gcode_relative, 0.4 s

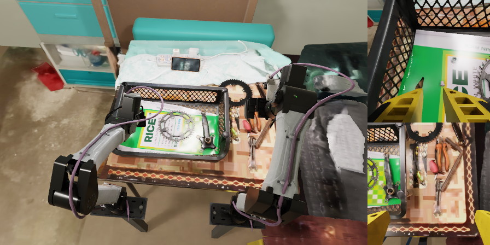R 278 -276 304, 49 -2 -87, 0 -100 2, 94. L 348 209 126, 68 13 -72, 12 -99 -7, 22. Camera -167 -31 922, 53 3 -85, 7 -100 1

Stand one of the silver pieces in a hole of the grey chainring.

T2 G91 G1 X5.5 Y-3.9 Z-26.1 A0.5 B-1.7 C0.5 S21.1
